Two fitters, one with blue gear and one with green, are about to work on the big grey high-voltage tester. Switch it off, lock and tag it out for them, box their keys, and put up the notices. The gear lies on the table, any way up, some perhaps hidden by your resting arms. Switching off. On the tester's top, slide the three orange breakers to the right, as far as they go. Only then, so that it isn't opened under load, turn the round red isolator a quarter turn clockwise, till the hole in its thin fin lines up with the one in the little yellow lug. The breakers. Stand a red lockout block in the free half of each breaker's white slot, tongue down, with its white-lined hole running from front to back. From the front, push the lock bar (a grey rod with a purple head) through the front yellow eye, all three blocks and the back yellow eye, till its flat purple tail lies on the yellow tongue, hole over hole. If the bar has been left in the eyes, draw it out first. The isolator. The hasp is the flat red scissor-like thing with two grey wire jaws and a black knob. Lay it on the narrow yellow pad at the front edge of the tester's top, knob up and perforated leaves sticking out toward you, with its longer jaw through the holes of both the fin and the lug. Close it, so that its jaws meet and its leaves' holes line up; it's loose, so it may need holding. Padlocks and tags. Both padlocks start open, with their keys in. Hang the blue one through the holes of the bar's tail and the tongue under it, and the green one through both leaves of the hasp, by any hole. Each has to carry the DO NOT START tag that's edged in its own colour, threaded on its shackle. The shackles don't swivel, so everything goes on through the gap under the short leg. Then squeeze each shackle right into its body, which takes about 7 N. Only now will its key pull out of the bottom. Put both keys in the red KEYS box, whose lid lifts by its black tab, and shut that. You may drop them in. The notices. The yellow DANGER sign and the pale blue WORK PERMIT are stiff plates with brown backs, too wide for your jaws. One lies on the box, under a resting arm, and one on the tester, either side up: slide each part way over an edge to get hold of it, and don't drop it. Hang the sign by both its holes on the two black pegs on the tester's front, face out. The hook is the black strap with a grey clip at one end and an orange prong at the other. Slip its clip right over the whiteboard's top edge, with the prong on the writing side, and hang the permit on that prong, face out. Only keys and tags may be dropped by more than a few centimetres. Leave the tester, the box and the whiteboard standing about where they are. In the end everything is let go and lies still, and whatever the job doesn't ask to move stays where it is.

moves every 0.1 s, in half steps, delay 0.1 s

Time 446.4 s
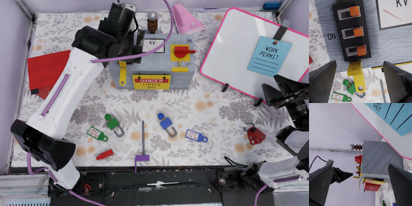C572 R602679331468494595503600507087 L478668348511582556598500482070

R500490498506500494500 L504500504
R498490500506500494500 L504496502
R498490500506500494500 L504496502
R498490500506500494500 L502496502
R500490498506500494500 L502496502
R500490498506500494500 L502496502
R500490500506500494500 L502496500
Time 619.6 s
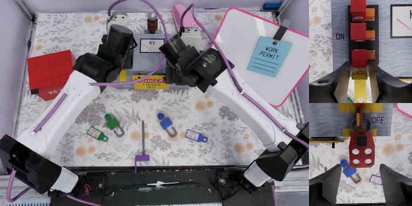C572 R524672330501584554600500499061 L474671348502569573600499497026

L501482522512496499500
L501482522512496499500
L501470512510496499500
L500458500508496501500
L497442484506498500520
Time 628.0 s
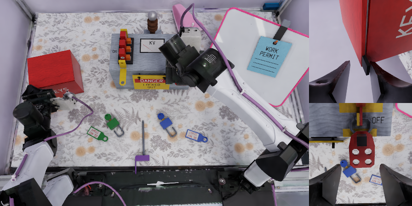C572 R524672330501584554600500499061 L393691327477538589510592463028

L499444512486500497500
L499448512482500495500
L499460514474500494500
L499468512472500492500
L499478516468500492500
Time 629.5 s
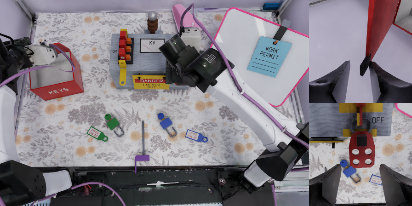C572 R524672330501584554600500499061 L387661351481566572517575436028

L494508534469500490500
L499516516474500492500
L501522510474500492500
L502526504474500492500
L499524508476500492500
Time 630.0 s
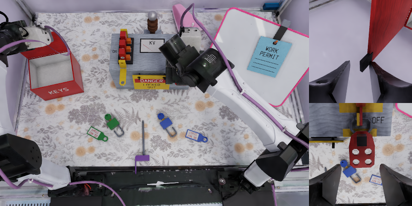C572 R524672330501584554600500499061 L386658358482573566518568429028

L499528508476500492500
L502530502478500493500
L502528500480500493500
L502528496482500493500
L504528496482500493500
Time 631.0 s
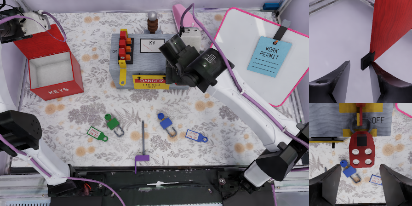C572 R524672330501584554600500499061 L384658366484580558520560423028

L507526482488500495500
L507524484490500495500
L507524484490500495500
L505524484490500495500
L505522486490500495500
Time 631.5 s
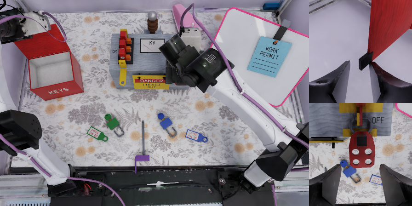C572 R524672330501584554600500499061 L384659365485581557520559422028

L505518490492500495500
L502512494
L502508498
L500506502
L500504502
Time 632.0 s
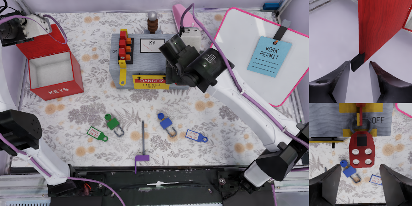C572 R524672330501584554600500499061 L384661363486583554521556420028

L500502504
hold
hold
hold
hold
L500496502
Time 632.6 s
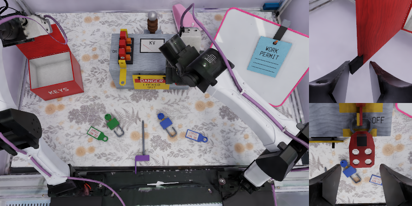C572 R524672330501584554600500499061 L384662364486584553521555419028

L500496502
L500496502
L500496502
L502496502502500500517
L500496500502500500517
L503480490502500500513
L503466478
L516450467
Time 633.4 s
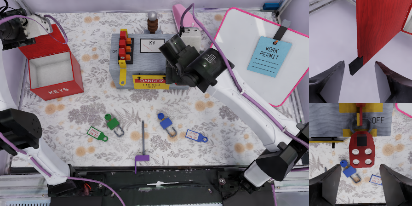C572 R524672330501584554600500499061 L385662364488584553522554419045

L529434460502496498500
L555438457504492494500
L579442457505486490500
L597456458503484488500
L599476456501480488500
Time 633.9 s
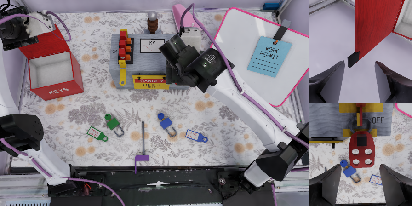C572 R524672330501584554600500499061 L395656360491584553527554420045

L589496454497474488500
L581508453495472488500
L555500461497474492500
L553500461498474494500
L555502457498472494500
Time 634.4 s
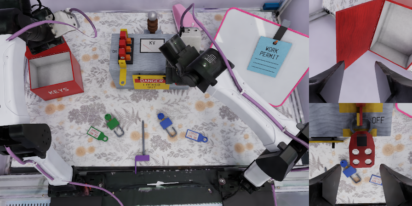C572 R524672330501584554600500499061 L413659356495587549540547421045

L567508452497472492500
L557498462500478494500
L553500459502476496500
L549504455502472496500
L561508452500470496500
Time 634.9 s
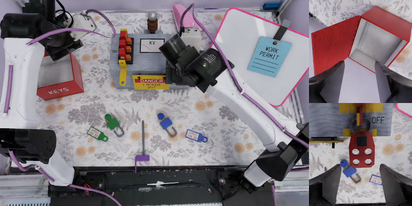C572 R524672330501584554600500499061 L425664350495590544552540424045

L550498465504476496500
L548498465506476496500
L543502457506472498500
L553506449506470498500
L547496459508476499500
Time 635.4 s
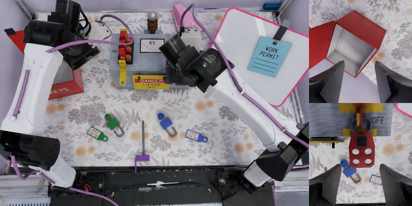C572 R524672330501584554600500499061 L439669343495592539562534429045

L545498459510474499500
L541500457510472499500
L547506447508468499500
L539500456510476499500
L539500456510474499500
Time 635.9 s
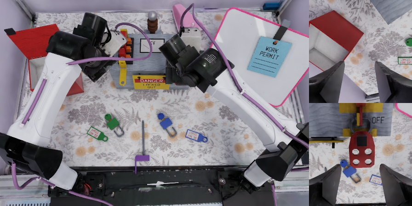C572 R524672330501584554600500499061 L452672335495593537570530436045

L533504452512470499500
L542508445512468497500
L533506454512474499500
L533506456514474497500
L531510456516470497500
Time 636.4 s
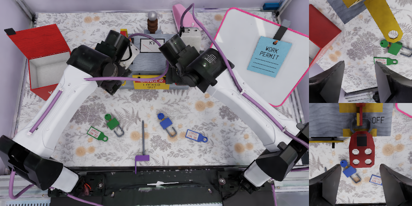C572 R524672330501584554600500499061 L461676326494593536578527444045

L540516446516468497500
L531508458516474499500
L529510462518472497500
L525514461520470495500
L531520450520468495500
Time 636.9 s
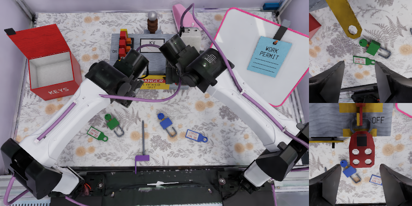C572 R524672330501584554600500499061 L471682316492593537585525455045

L527512460518474495500
L527512462522472493500
L523516461523468491500
L527522450525466490500
L523512459523474491500
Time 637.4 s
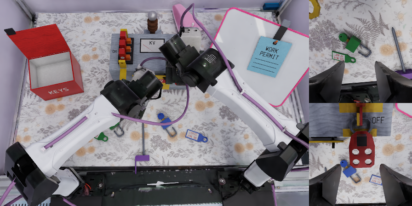C572 R524672330501584554600500499061 L479688305491592539592523467045

L521514459525472488500
L517516459527470486500
L519522447529466484500
L517514461527474488500
L514518467527470484500
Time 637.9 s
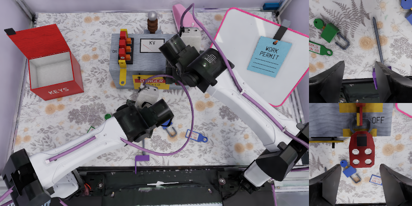C572 R524672330501584554600500499061 L487695291494590544597516481045

L508526468529468482500
L507534458529468480500
L506522470527476484500
L505522488525478484500
L498522504525478486500
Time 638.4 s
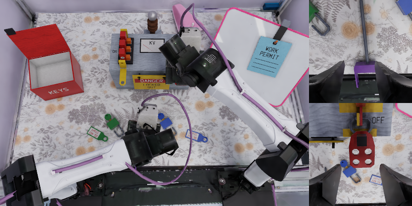C572 R524672330501584554600500499061 L491702281496587549600507494045

L492528505525482488500
L494526504523486489500
L496518506523488489500
L495506512520490493500
L493504518520494497500
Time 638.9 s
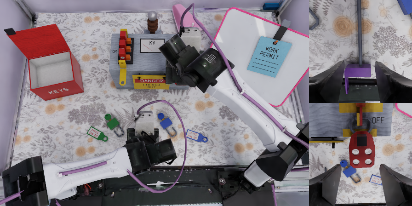C572 R524672330501584554600500499061 L492709279498585552600501503045

L488504523518496499500
L484508525516498503500
L480512525516498505500
L480512525516498505500
L479512523516500507500
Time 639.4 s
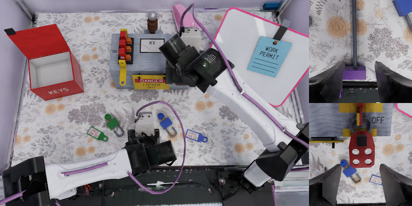C572 R524672330501584554600500499061 L493710279500585553600497504045

L477508523513500509500
L477504523513500509500
L477502521513498511500
L475502518513500511500
L475502518513500513500
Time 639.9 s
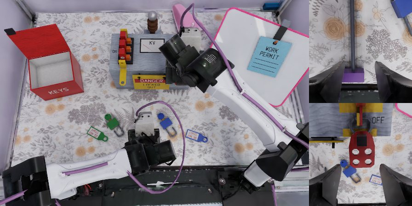C572 R524672330501584554600500499061 L494711280502584554600495505045

L475502516511500511500
L483500515509500509500
L487498511508500506500
L496496506
L498498502
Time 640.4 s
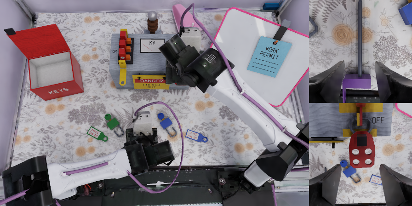C572 R524672330501584554600500499061 L491712282497581559600500505045

hold
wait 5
L502516502
L501530508
L503540512
L505540514
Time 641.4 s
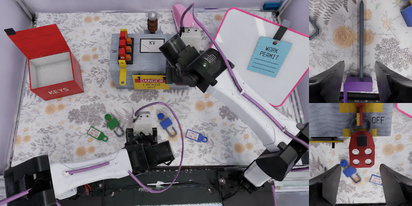C572 R524672330501584554600500499061 L490714282496581559600502505045

L511528515500502494500
L515522513501502492500
L515518511501502492500
L513518511498502494500
L511520509498502494500
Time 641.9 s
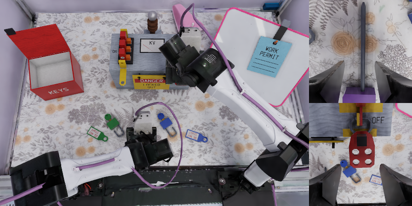C572 R524672330501584554600500499061 L490719285496580559600502504045

L509520509498502494500
L510520507498502494500
L510514505498500494500
L512508503496500494500
L512504501496500494500
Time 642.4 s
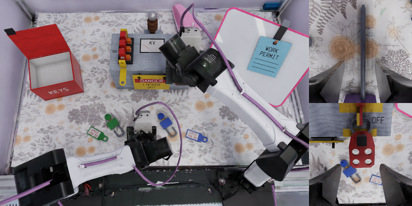C572 R524672330501584554600500499061 L490722286496580560600502504045

L510504501496500496500
L510504499496500496500
L510504499496500496500
L510502499496500494500
L510500499
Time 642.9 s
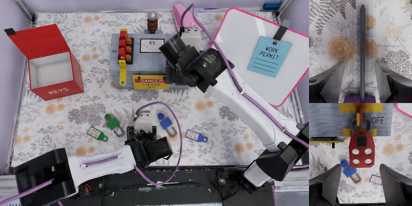C572 R524672330501584554600500499061 L490722286496581559600502504045

L508498501
L504498500
hold
hold
hold
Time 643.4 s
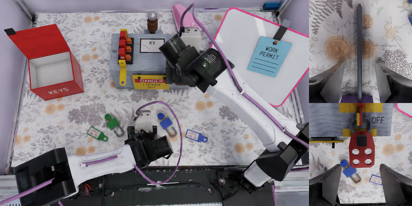C572 R524672330501584554600500499061 L491723286498581558600500504045

L502498500502500500460
L502498500502500500460
L502498500502500500467
L502498500502500500494
L500498500502500500494
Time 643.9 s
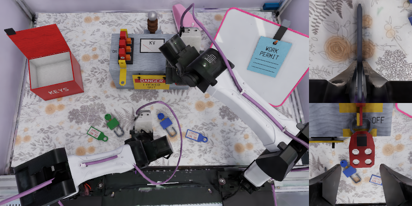C572 R524672330501584554600500499061 L491723286498581558600500504006

L500498500502500500494
L500480502
L500460502
L498436502
L502412504
L511414509493500486494
L515432511485500477494
L517448517476502468494
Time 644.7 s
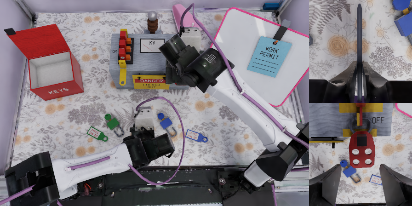C572 R524672330501584554600500499061 L493711287502582558600494505007

L521454523470506460494
L534442530475510450494
L548426535480514441494
L553410542488520435494
L553400545494524433494
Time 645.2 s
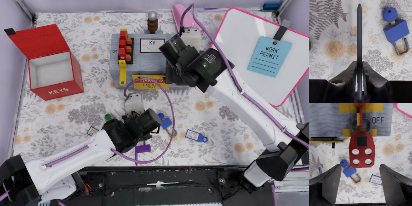C572 R524672330501584554600500499061 L493705294520587545596473510007

L548416533501522448494
L544410533507524450494
L540404537513524451494
L536404538515522453494
L525392552521518453494
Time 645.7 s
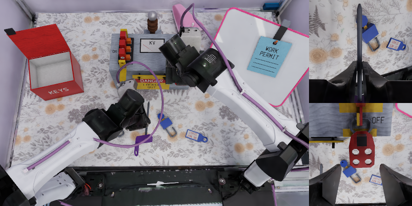C572 R524672330501584554600500499061 L495696300541581542588453506007

L525386552527520454494
L521384553529520454494
R496498498504500500482 L508386563533516458494
R492496497506502500482 L502388566537516460494
R490494497510502501486 L495388572538516462494
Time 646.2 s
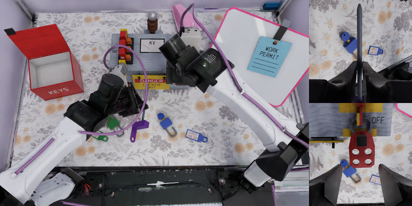C572 R524672330501584554600500499051 L493685310556568547577437500007

R490492497510502501500 L503404554534516470494
R480484495518506503500 L497408554534516472494
R472474492528508508500 L488414555536516476494
R472472494528508508500 L487426549531514478494
R463462486537512512500 L487436547529512482494
